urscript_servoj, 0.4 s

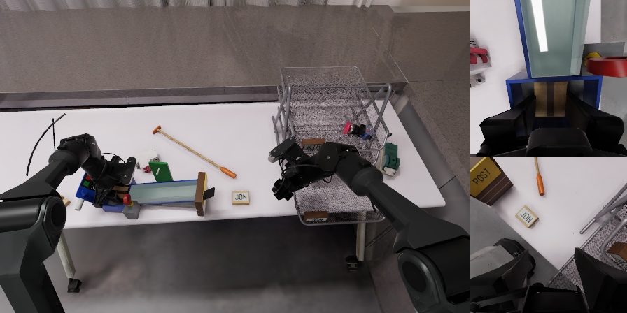R joints 12 96 -70 21 47 -43, 373 -158 125, 28 32 -91, 69 -72 -4, 67. L joints 5 124 -89 -8 62 108, 410 322 27, -1 -10 -100, -99 14 0, 42. Camera 7 -2 773, 57 -4 -82, -4 -100 1
servoj([0.2008, 1.6780, -1.2188, 0.3580, 0.8236, -0.7495]) # right
rq_move(84) # right
servoj([0.0816, 2.1656, -1.5526, -0.1394, 1.0766, 1.8772]) # left
rq_move(149) # left

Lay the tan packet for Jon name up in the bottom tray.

servoj([0.2800, 2.0047, -1.4659, 0.6152, 0.9471, -1.5027]) # right
rq_move(82) # right
rq_move(166) # left
